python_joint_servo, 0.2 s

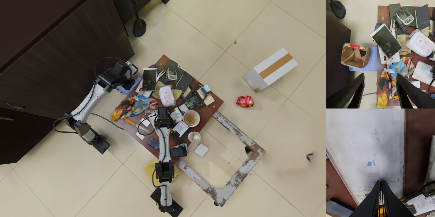R joints 43 144 125 -70 0 -17, 361 18 20, 1 0 -100, 86 -51 1, 7. L joints 4 105 106 -66 2 3, 433 330 229, 42 0 -91, 0 -100 0, 59. Camera 302 -34 1282, 12 10 -99, 64 -77 0
right.servo_j([0.743, 2.511, 2.176, -1.224, 0.004, -0.299])
right.gripper.move(0.007)
left.servo_j([0.063, 1.836, 1.851, -1.157, 0.026, 0.052])
left.gripper.move(0.059)

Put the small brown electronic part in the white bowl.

right.servo_j([0.734, 2.497, 2.362, -1.411, 0.007, -0.304])
right.gripper.move(0.000)
